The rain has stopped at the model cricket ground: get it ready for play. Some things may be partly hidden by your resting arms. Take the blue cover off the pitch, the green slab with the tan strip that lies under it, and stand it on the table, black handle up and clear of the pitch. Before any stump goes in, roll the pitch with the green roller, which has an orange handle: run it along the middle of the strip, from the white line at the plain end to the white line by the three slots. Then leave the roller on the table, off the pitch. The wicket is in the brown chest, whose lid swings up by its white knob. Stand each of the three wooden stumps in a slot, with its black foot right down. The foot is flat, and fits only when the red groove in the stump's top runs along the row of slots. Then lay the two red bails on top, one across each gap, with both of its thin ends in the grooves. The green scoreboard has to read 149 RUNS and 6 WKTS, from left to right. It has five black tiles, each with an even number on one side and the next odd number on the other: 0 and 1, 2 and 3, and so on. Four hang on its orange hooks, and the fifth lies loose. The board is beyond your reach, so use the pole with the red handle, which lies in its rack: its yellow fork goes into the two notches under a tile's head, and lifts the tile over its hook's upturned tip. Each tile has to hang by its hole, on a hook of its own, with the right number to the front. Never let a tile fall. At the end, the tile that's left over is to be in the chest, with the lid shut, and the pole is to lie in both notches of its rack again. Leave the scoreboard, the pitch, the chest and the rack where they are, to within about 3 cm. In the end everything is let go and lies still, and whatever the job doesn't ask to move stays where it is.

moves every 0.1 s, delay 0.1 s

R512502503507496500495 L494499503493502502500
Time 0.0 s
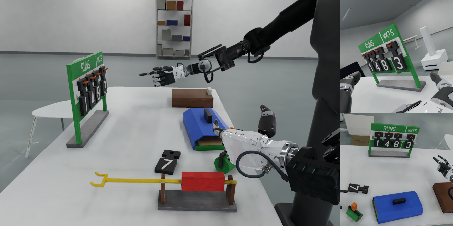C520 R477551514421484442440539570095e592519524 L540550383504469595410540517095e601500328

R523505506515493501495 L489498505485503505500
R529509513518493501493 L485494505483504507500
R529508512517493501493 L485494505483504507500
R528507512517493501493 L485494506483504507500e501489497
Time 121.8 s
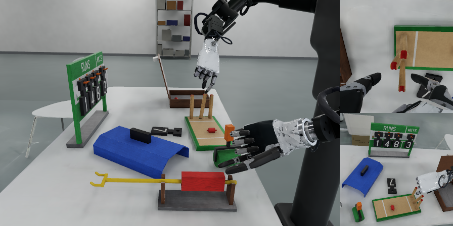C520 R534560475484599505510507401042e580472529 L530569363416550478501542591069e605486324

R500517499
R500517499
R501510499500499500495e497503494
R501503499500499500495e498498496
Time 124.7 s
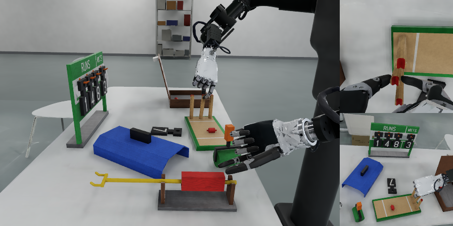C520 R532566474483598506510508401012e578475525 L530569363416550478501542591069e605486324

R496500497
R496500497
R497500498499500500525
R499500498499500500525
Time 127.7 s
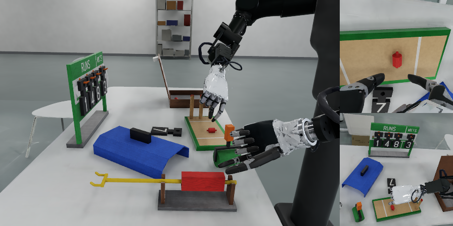C520 R536575442480597486509487401033e574490514 L530569363416550478501542591069e605486324

R501507497499500500500e502513501
R501507497e503513503
R501506500
R500502500
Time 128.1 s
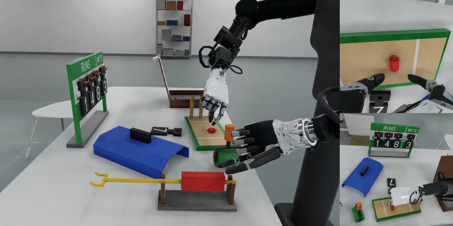C520 R536578441480597485509486401033e575493514 L530569363416550478501542591069e605486324

hold
hold
hold
R501505500500500500496
R501511500
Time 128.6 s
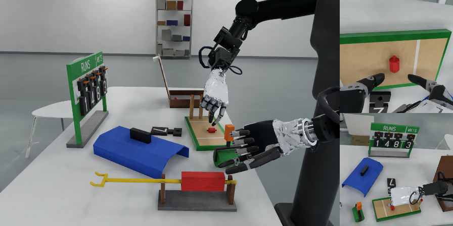C520 R536578441480597485509486401033e575494513 L530569363416550478501542591069e605486324

R501514500
R501515500
R502512500500499500495
R502508500500499500495e504512502
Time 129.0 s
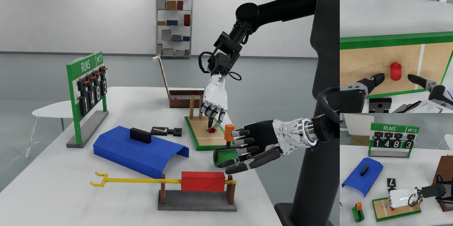C520 R536583441480597485510486401033e576498512 L530569363416550478501542591069e605486324

R501506500500500500492e504511503
R501506502500501499492
R500503502500500499492
R501502501500500500492
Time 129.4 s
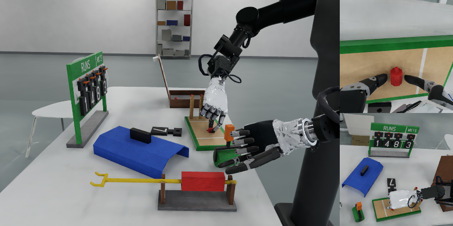C520 R536585441480597484510486401020e577501512 L530569363416550478501542591069e605486324

R502502500500500500493
R501501500500500500495
R500501501501500500495
R500501501501500500495
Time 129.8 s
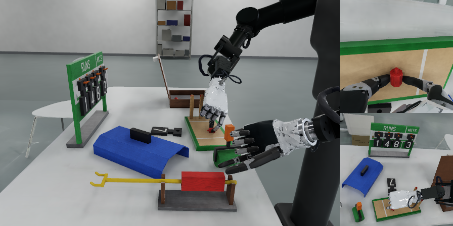C520 R536585441480597484510486401014e577501512 L530569363416550478501542591069e605486324

R500501501500500500495
R500498501500500500506
R500495501
R500471500
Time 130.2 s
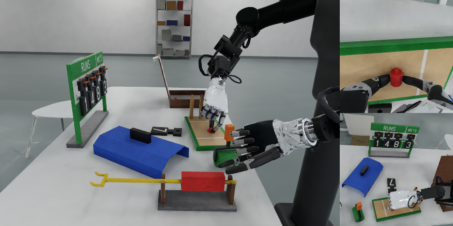C520 R537584441481597485510486401014e576498514 L530569363416550478501542591069e605486324

R499449499
R489443510503500502500
R485449522507500502500
R482464527508500502500
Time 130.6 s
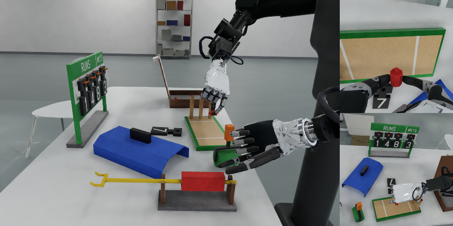C520 R535565446481598490510492401014e576486519 L530569363416550478501542591069e605486324

R481478529509500503500
R482485531509500502500
R487489519506500501500
R489493520505500502500
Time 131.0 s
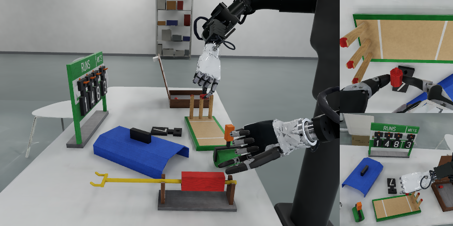C520 R529559457479598502510504401014e576478522 L530569363416550478501542591069e605486324

R492495524505499501500
R490494526504500501500
R493495514
R497498512e501490500
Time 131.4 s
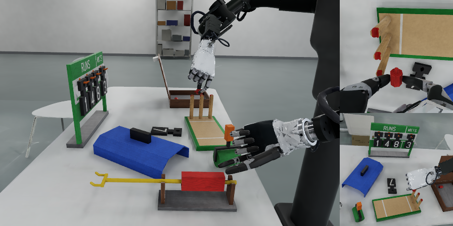C520 R526558466479597508511510401014e577475523 L530569363416550478501542591069e605486324

R499500513e501490500
R497498512
R498498509
R499499508
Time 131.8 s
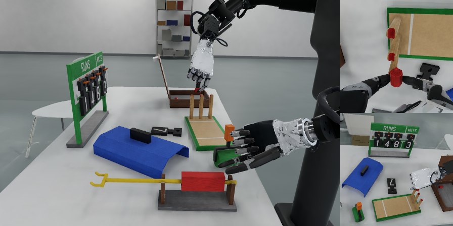C520 R526558471478597508511510401014e578473524 L530569363416550478501542591069e605486324

R500500507
R500503504
R500504501e498496494
R499505499e497496493
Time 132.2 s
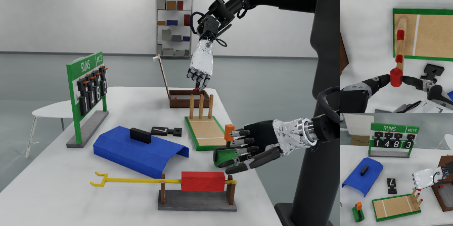C520 R527560473479598508510510401014e578473525 L530569363416550478501542591069e605486324

R497502496
R499501497
hold
hold
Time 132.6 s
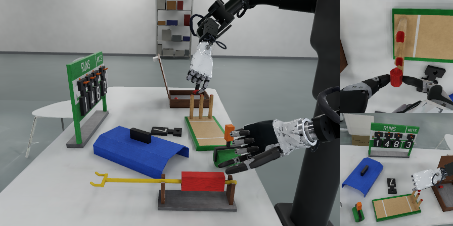C520 R526561473478597508511510401014e577473523 L530569363416550478501542591069e605486324

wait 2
R499500499501499499500
R499502499501497497500
R499503498500498498500
R500504499
R500503499
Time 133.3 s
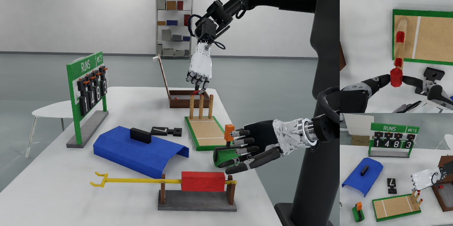C520 R526562472481598508513510401014e577475522 L530569363416550478501542591069e605486324

R499503500
R499502500
Re498498495
Re499497496
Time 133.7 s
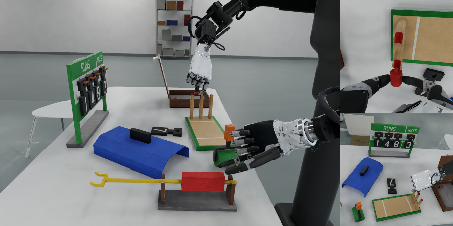C520 R526563472481598508513510401014e576475521 L530569363416550478501542591069e605486324

R499499500
hold
hold
hold
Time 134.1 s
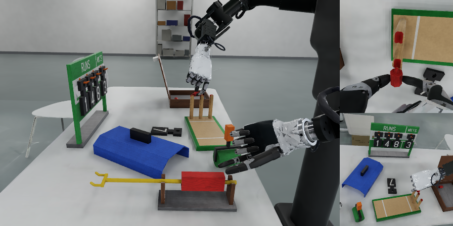C520 R526563472481598508513511401014e576475521 L530569363416550478501542591069e605486324

hold
hold
hold
hold
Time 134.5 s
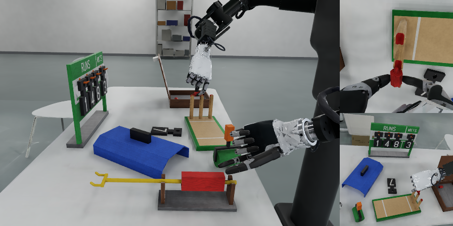C520 R526563472481598508513511401014e576475521 L530569363416550478501542591069e605486324

R500501500
R500502500
R500503500
R500503500
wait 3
